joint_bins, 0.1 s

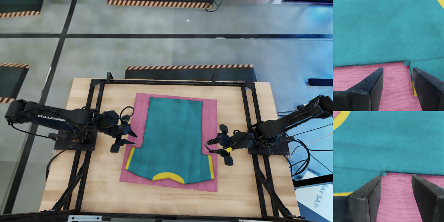R joints 22 54 29 -17 14 15, -67 -176 147, -4 75 -66, 100 3 -3, 31. L joints -1 50 28 -19 9 5, -36 180 145, -17 -73 -66, -98 20 4, 31. Camera -304 27 1034, 43 0 -90, 2 -100 0

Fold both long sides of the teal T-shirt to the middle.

131 130 128 129 131 129 102 123 128 128 128 123 126 101
